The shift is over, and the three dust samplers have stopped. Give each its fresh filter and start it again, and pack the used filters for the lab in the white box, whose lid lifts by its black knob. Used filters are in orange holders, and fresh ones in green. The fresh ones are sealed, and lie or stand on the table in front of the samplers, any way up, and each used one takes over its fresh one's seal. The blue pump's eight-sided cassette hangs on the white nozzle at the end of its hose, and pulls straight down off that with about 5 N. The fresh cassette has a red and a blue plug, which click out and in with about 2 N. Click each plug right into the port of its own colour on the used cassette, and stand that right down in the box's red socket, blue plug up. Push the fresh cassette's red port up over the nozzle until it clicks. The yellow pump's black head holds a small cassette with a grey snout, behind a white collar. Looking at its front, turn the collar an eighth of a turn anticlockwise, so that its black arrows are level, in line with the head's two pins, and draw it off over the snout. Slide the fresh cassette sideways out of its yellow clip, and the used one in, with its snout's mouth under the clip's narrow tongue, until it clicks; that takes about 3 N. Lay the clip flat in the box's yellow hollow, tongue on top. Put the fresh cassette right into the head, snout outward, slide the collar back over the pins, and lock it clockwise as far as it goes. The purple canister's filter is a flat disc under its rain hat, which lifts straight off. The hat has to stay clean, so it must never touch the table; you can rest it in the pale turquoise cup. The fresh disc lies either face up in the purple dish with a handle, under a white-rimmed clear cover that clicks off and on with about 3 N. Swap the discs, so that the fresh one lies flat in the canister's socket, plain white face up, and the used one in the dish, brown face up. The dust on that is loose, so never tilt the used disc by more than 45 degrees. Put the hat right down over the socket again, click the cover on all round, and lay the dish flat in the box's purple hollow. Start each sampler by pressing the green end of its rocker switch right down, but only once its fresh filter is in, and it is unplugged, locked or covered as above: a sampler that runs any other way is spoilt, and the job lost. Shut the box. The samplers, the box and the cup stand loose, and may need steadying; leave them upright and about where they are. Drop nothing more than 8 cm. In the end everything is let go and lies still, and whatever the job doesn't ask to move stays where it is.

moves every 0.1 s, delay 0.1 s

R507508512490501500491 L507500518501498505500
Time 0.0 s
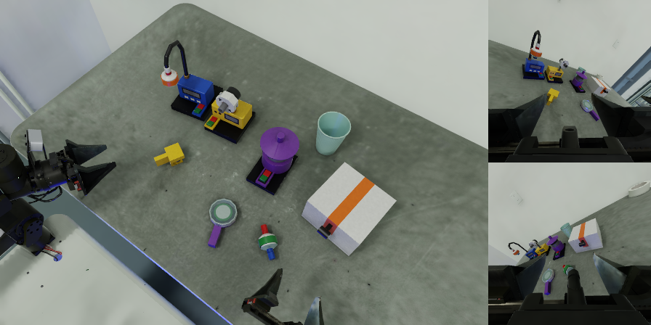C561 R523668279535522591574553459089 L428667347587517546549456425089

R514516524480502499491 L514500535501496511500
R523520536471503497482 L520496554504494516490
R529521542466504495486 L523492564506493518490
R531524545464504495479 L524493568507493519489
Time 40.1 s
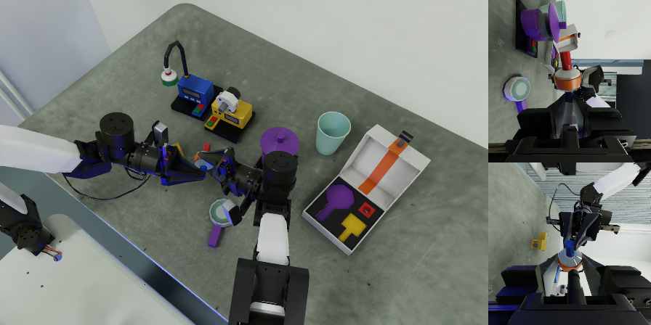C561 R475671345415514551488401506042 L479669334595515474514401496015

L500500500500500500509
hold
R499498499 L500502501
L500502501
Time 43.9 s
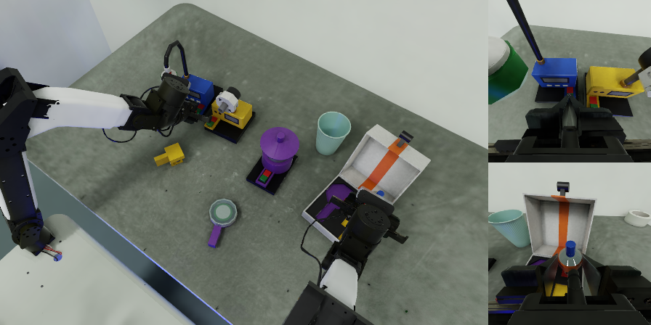C561 R575691330553544572581497442042 L467696404531565569591501459000

R496509502490499489490 L500519497
R499506499495500495490 L498517497
R502503498 L499515498
R501503499 L499518496
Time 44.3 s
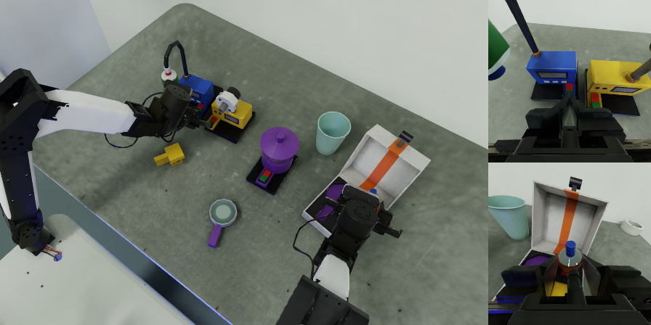C561 R574692331557544569581482444042 L467702403530564570591502459000

R500503500 L500513498
R500503499 L500512498
R500502499 L500498499497502500500
L501483500497502500500
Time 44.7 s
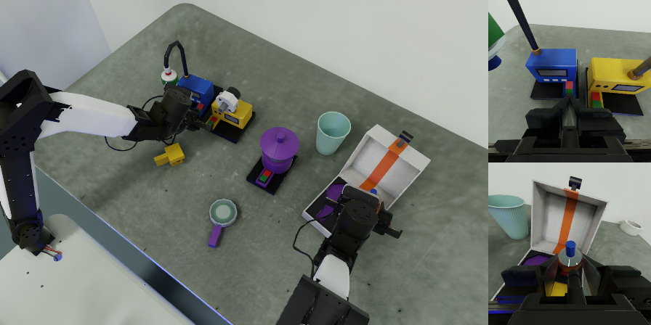C561 R574693331557544569581482444042 L467701403529563572592503460000

L503475494503504502514
L504469488511505505509
L508474477521508510521
L511479471528511513515
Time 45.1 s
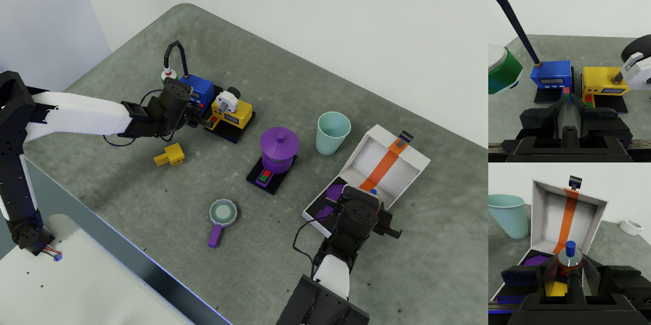C561 R574693331557544569581482444042 L469693400532558575589509455012

L515478472532512513526
L517473477534512512518
L520472481534511512526
L522473483534511513518
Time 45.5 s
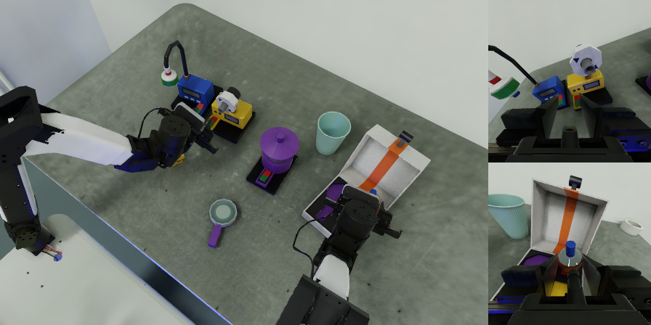C561 R574693331557544569581482444042 L476685388539531587576542451044

L522475486532511513524
L521476487530511512516
L513484492519507508508
L505492496508503503500
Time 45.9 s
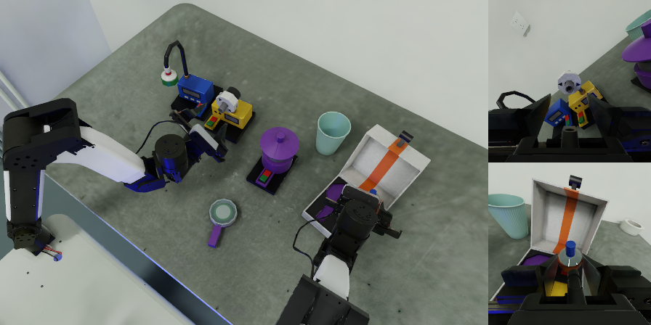C561 R574693331557545569581482444042 L484677383548504588562569463071

L501497499
hold
hold
hold
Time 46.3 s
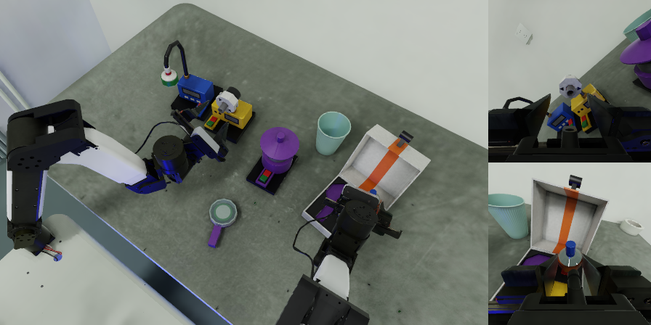C561 R574693331557545569581482444042 L484676383549501587561572466071

R500504500 L508501509500501499500
R501507499 L515500519500501498500
R499505500501500501490 L515501523
R497502502 L512502521
R499503500503500506490 L507503512
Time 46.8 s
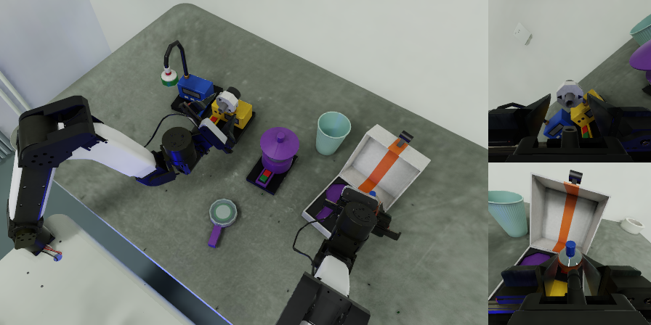C561 R574695331557545569581483444042 L489675389549499587562571466071

R502503498506500510490 L502502504
R502508498506499510490 L501502500499501500469
R501510499505499507490 L501502500499501499469
R500513500504499505490 L501501500500501499482
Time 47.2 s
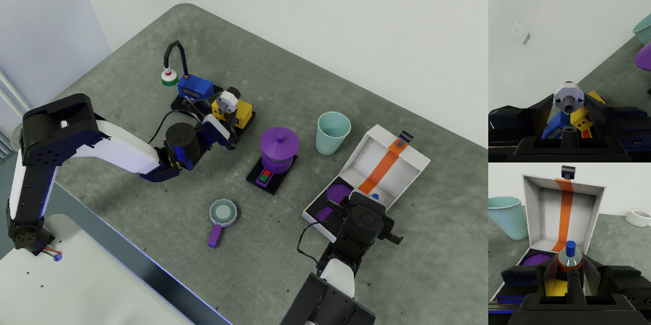C561 R575697330553546571582494443042 L490676391549500587561571465056

R501513500503500504490 L500501500500500500490
R500508500502500503490 L500501500500500500490
R499503500 L500501501500500500490
L500501500494501490490
